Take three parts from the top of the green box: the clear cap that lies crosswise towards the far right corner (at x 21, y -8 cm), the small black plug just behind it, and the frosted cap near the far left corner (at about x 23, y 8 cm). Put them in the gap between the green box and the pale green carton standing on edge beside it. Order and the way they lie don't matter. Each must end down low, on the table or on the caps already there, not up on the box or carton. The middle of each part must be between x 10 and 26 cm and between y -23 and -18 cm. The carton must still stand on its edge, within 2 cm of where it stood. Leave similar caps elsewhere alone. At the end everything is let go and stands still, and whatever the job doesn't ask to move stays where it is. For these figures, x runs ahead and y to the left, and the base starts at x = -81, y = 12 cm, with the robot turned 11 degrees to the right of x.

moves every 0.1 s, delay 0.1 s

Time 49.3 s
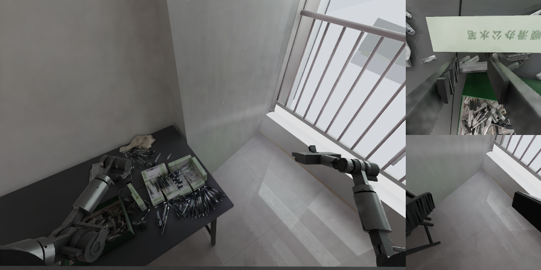C545 R627704415498568573600502501096e633666279 L386745381497600504567505426033e388661298 E500547

L500511500
L500513500
L500514499
L500513499
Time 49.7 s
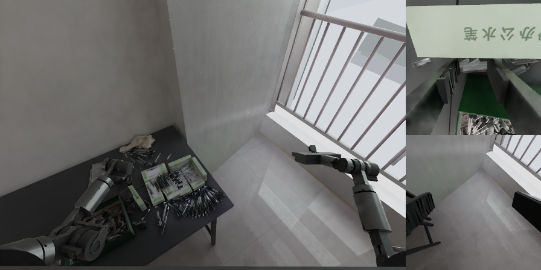C545 R627704415498568573600502501096e633666279 L386750382497600504567505426033e388661299 E500547

L500511500
L500508500
L499507500
L499506500
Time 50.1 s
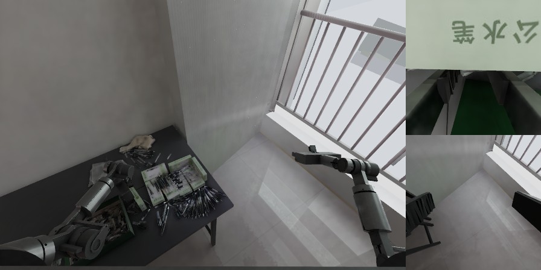C545 R627704415498568573600502501096e633666279 L386755381497600504567505426033e388661299 E500547

L500505500
L500503500500500500514
L500501500500500500510
hold
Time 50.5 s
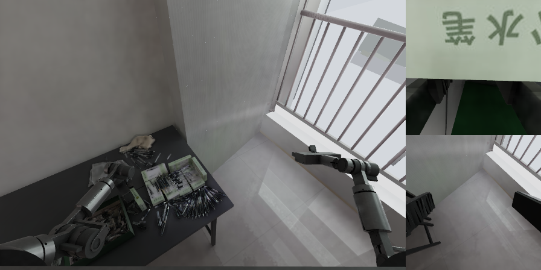C545 R627704415498568573600502501096e633666279 L386756381497600504567505426043e387661300 E500547

hold
hold
L500494500
L500488500
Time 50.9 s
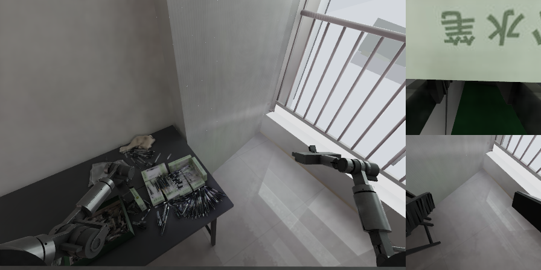C545 R627704415498568573600502501096e633666279 L386756382497600504567505426043e387661300 E500547

L500489500
L500489500
L500488500
L500490500
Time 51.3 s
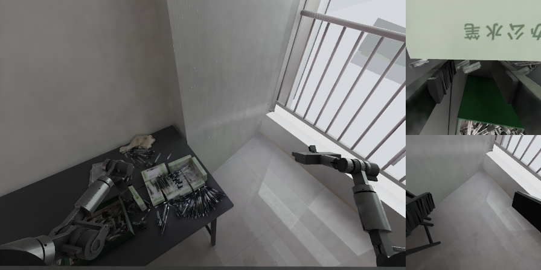C545 R627704415498568573600502501096e633666279 L386750382496600504567505426043e388661299 E500547

L500490498
L499488496
L498488495
L498488495
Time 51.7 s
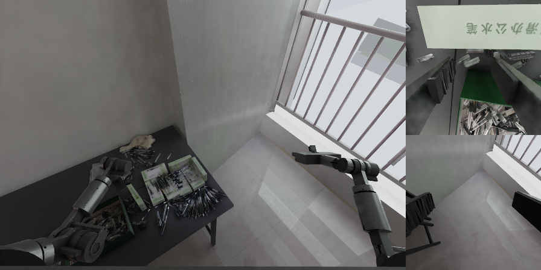C545 R627704415498568573600502501096e633666279 L386745381496600504567505426043e388662297 E500547

L499490496
L499490497
L498489496
L498488495
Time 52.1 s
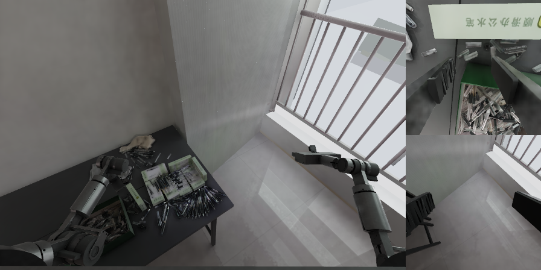C545 R627704415498568573600502501096e633666279 L385740379496600504567505426043e388662295 E500547

L498488496
L499490497
L499490496
L498488495
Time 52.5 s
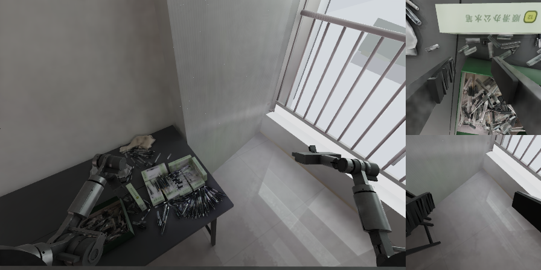C545 R627704415498568573600502501096e633666279 L384735377497600504567505426043e387663294 E500547

L498488496
L498488496
L499490496
L500496499
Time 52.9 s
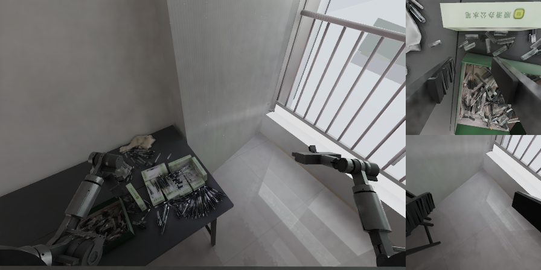C545 R627704415498568573600502501096e633666279 L383730375497600504567505426043e387664292 E500547

hold
hold
hold
hold
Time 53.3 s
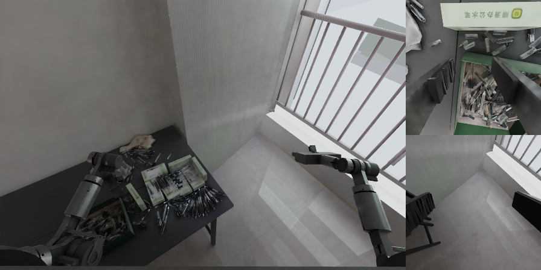C545 R627704415498568573600502501096e633666279 L383729375497600504567505426043e387664292 E500547

hold
hold
hold
hold
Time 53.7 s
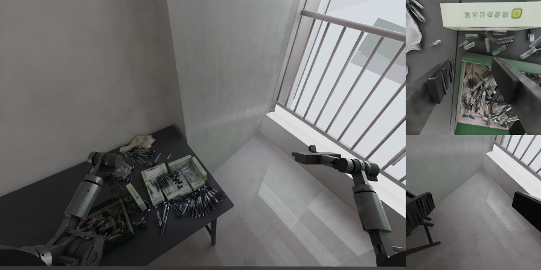C545 R627704415498568573600502501096e633666279 L383729375497600504567505426043e387664292 E500547

hold
hold
hold
hold
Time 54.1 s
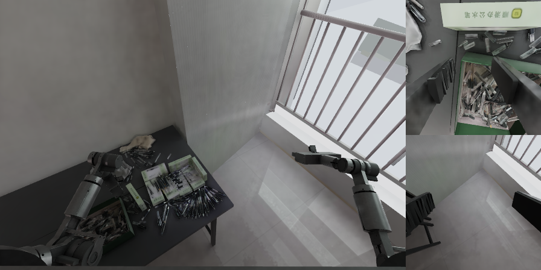C545 R627704415498568573600502501096e633666279 L383729375497600504567505426043e387664292 E500547

done
